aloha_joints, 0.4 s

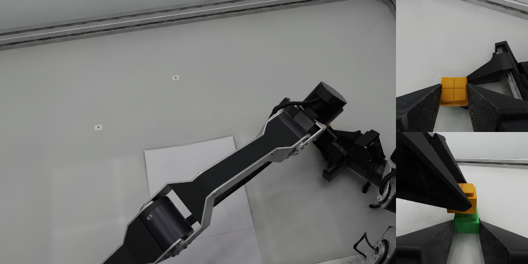R joints -33 125 13 75 -54 -31, 306 -321 12, 83 43 -36, 46 -89 -1, 32. L joints -62 157 138 -25 1 1, 319 -310 48, 31 -64 -71, -90 -45 0, 31. Camera 36 32 722, 43 -8 -90, -19 -98 0
[-1.086, 2.749, 2.403, -0.440, 0.016, 0.022, 0.35, -0.583, 2.186, 0.235, 1.306, -0.937, -0.544, 0.36]

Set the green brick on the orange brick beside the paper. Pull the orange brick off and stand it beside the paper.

[-1.078, 2.413, 1.885, -0.246, -0.012, -0.002, 0.00, -0.583, 2.186, 0.236, 1.305, -0.936, -0.546, 0.00]
